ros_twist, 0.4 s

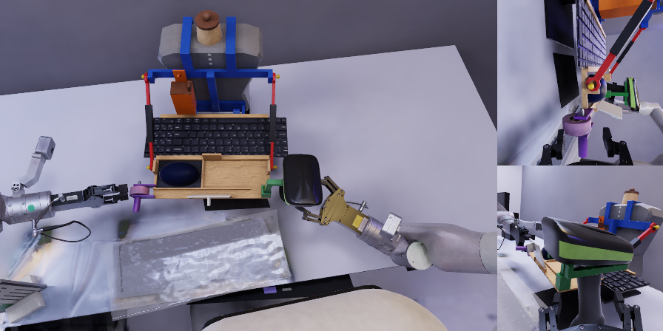R 325 -156 124, 66 73 18, 71 -68 16, 68. L 425 256 114, 6 -95 -30, -7 -30 95, 51. Camera 124 29 848, 38 -9 -92, -22 -98 0

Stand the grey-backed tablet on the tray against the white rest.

right_twist: {linear: {x: -0.012, y: -0.013, z: -0.004}, angular: {x: 0.00, y: 0.00, z: 0.00}}
right_gripper: {position: 0.069}
left_twist: {linear: {x: 0.000, y: 0.000, z: 0.000}, angular: {x: 0.00, y: 0.00, z: 0.00}}
left_gripper: {position: 0.051}
